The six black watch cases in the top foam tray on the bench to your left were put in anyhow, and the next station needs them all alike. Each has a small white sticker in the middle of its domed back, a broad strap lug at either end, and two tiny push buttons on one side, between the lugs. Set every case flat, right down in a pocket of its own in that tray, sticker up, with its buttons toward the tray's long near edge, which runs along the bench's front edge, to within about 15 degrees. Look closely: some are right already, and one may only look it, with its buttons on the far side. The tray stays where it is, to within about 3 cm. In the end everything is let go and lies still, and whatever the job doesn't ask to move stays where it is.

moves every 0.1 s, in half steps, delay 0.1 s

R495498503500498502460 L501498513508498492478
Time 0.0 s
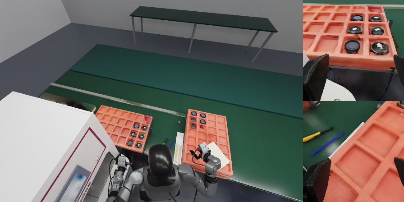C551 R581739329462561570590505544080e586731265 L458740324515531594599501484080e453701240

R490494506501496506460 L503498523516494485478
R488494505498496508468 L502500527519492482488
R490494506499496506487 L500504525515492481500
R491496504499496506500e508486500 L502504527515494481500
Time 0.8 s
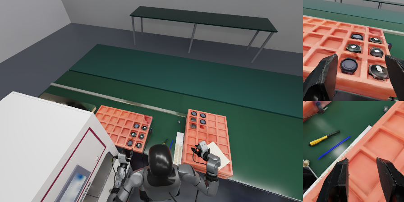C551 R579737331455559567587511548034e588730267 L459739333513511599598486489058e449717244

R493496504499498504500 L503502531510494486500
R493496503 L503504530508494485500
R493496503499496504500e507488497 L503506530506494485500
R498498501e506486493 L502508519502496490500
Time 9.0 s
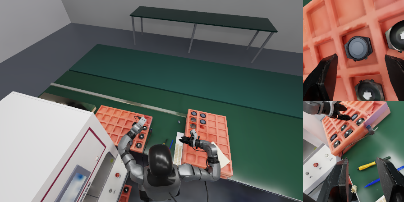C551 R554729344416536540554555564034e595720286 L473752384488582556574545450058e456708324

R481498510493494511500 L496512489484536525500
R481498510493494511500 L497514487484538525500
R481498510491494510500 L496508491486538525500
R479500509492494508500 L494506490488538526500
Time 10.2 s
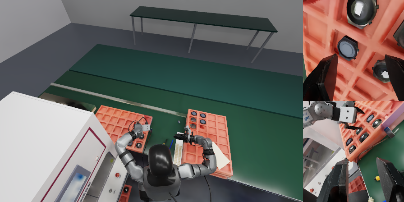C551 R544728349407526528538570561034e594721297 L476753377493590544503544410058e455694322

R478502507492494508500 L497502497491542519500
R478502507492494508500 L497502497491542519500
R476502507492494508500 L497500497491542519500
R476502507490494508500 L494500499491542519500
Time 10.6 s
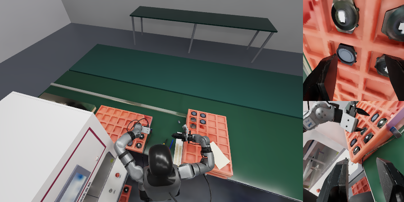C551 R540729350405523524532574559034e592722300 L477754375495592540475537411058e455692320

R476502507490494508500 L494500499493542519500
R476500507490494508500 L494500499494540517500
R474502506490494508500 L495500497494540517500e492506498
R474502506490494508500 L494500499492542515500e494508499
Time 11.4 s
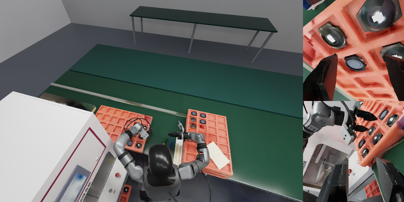C551 R532730353402515516521584550034e587725308 L478754371499595532424520439058e454692320

R474504504490492506500 L497506495493540513500
R483502504493496503500 L494504499496526507500
R483502504495496503500 L496504501496524507500
R481498502495496505500 L496504499496528507500
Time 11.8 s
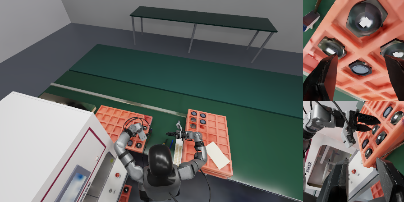C551 R530731354402514513518587546034e585726311 L479755369500596528411513455058e455692320

R481498502495494505500 L496502501496526507500
R483498502495494503500 L496502499497524505500
R481498502497494503500 L496502501497522505500
R483500502497496503500 L496502501497520505500
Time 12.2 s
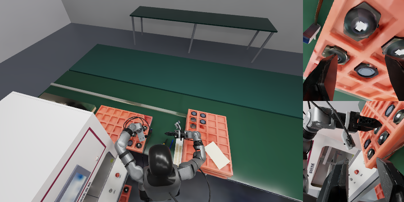C551 R528732355401512511515589544034e584727312 L479755368501597526405509470058e456692321

R483498502497496503500 L495502503499518506500
R485496503497496503500 L493502503499516504500e503510505
R485498503 L493502503499514504500e501510504
R485498501498494501500 L500502502498514501500
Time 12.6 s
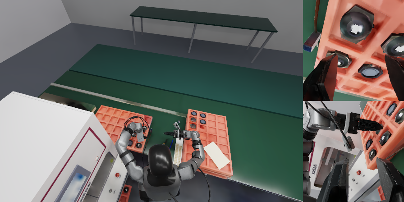C551 R526732355401510510513590541034e582727313 L479755367501597524402506483058e457692322

R484498500 L496506499495514503500
R484498500498494501500 L499510498495514503500
R488496499 L496510499498508501500
R487496501500496502500 L496510499498508501500
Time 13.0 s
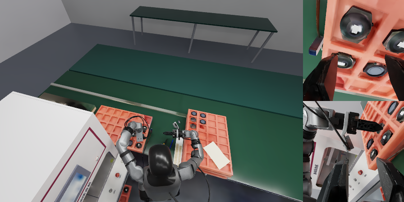C551 R524733356401509509512591539034e581728315 L479755367502597523400504493058e458692323

R486496499499496504500 L496510499496510501500
R484496500 L495510497496514501500
R485496503500496502500 L494510499496514501500
R485496503498496501500 L497510497495514503500
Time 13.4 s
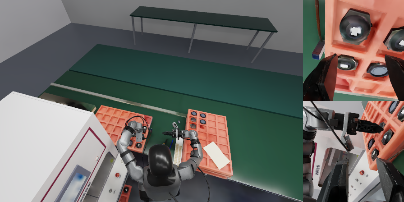C551 R523733356401508508510592537034e580728315 L479755366504598522400503504058e459692323

R487496501 L494510499495508503500
R488494497 L494508499
R490492498 L494508501
R490490498 L496508501
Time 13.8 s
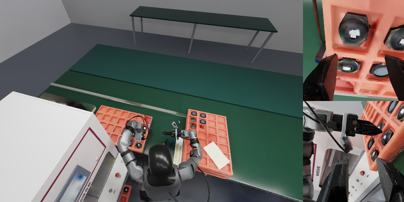C551 R522734357401508508510593536034e580728316 L479755366503598520400501509058e460692324

R493490496 L495508503
R491490496 L495508503
R493492496 L498506501
R496494499 L498504500
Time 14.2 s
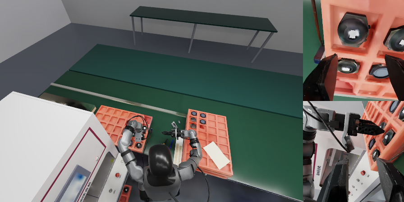C551 R522733356401507507509593536034e579728316 L479756366503598520400502508058e460693324

hold
hold
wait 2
R491504502498498501500 L501502496500516502500
R485508505493498503500 L504504493497532503500
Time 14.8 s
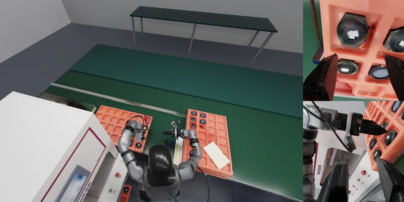C551 R521733356400507506508593537034e579728317 L479756366504598520400502509058e460693324

R488508505493498503500 L501502494497528505500
R490510506493498503500 L499502494497528505500
R488510505493498503500 L497502493497528503500
R486510505491500502500 L497502493497528505500
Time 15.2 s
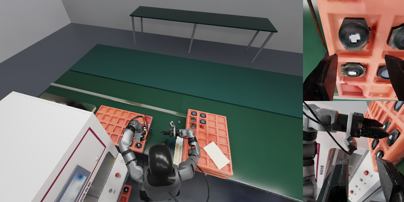C551 R518734357400505504506594533034e577728319 L480757365506598517404501527058e462693325

R488510505491500502500 L497504493497528505500
R489508504493500503500 L499504494497526503500
R489506504493498503500 L499502496499526504500
R491508504 L499502496499524504500
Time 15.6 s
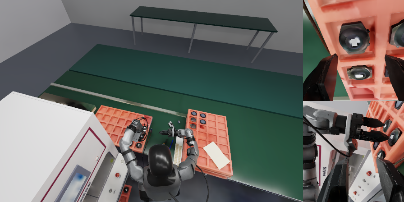C551 R516735358400503503504596529034e575729320 L480757364507599514409501541058e462693325

R493506504 L499500498499516504500
R493506503496500499500 L499498498499514504500
R493504503496500501500 L500498498499516504500
R491506502 L499498498501520504500
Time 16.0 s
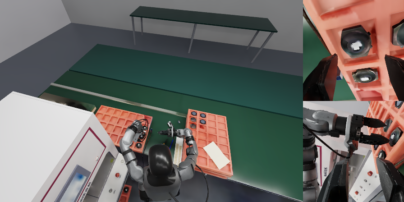C551 R515736358400503502503596527034e574729321 L480758363508599512413501549058e463693325

R491506502496498501500 L498496500501520504500
R491504504496498501500 L498494501501520504500
R495506503 L495492505503514505500
R493506503496500501500 L497492503503514505500
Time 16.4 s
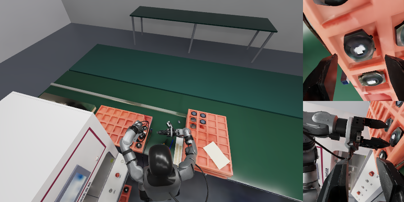C551 R514736359400502502502597525034e572728322 L480759362509599509418502558058e463693325

R491506502 L497492503503516503500
R491506502496500501500 L495492503503518503500
R491506502496498501500 L497494503503520503500
R491506504 L495494503503520505500
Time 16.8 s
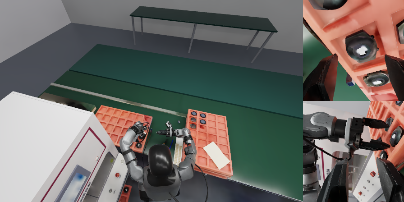C551 R512737359400501501501597522034e571729322 L481759361510599508425502566058e463693325

R493506503 L495492505503514505500
R498506501 L494490507503506503500
L494490507
L496490507
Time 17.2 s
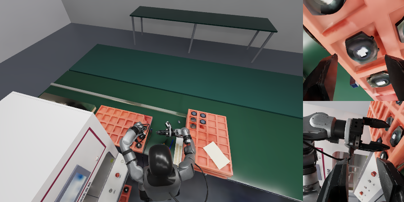C551 R512737359400501501501598521034e570728323 L481760361510599507428502570058e463692325

L496490507
L495494505
L498496501
hold
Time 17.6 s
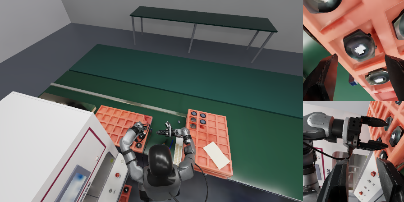C551 R512738359400501501501598521034e570728323 L480759362509599508429501570058e463692325

hold
hold
hold
L502510500500500500489
L504516501500500500489
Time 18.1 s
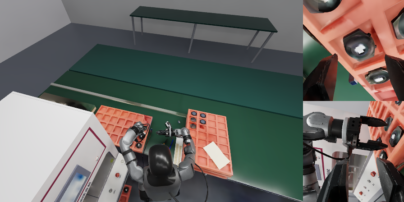C551 R511738359400501501501598522034e570728323 L480758362509599509429500570053e463692325

L504518499500500500494
L505522497
L503524495
L504526493
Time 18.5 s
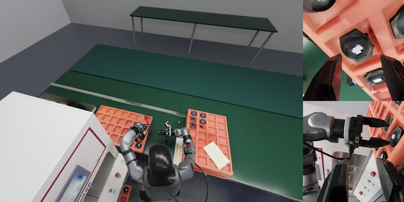C551 R511738359400501501501598522034e570728323 L480760363508599510429498570048e463693325

L503524495
L503522495
L503520495
L503516495
